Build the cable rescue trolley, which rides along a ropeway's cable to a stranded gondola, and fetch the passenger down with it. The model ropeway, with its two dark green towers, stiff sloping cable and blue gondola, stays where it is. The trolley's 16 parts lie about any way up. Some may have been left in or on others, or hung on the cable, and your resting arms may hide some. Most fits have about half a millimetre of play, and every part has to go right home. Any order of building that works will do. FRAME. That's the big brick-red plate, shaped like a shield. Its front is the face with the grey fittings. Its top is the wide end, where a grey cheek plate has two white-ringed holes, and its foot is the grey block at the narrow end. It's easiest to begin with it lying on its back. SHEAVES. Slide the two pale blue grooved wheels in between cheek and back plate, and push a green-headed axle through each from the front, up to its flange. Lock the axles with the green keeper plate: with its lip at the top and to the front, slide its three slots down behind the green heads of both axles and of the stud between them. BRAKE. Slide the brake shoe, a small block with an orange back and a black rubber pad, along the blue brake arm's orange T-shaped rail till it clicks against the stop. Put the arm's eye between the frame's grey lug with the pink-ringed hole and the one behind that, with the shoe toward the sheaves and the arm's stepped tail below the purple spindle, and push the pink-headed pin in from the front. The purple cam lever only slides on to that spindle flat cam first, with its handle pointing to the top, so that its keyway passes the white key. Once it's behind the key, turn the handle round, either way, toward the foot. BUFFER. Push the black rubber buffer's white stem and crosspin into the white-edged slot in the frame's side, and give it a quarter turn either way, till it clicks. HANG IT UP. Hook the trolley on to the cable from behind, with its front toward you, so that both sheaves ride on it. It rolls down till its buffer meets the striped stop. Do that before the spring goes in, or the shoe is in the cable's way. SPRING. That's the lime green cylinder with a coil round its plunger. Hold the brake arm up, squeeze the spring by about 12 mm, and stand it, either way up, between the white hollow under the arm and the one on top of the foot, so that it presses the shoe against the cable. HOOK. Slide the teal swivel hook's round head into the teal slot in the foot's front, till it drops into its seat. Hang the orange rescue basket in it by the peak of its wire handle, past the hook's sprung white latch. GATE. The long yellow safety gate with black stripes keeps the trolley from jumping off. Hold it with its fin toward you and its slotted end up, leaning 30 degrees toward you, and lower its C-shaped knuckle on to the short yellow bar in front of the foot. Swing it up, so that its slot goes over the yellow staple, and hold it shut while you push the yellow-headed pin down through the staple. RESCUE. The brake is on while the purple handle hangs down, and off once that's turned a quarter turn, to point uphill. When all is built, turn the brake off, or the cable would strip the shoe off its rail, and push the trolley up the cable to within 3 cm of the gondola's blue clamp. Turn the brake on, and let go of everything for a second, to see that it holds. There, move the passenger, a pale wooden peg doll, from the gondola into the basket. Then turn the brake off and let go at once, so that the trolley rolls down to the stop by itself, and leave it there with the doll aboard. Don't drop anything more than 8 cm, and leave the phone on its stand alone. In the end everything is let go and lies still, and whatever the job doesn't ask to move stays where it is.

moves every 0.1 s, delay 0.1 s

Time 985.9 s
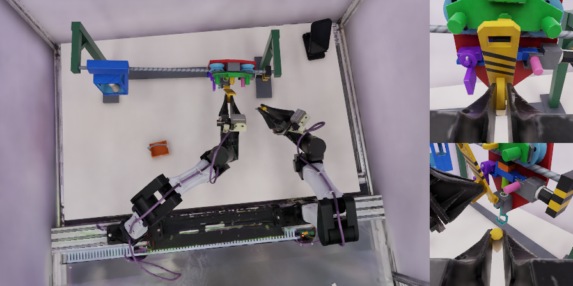C579 R534780331424473560562499579012 L507779341500475597599511502010

L501482494504505493491
L503470494508506490491
L505465494509507488491
L505465494510508489491
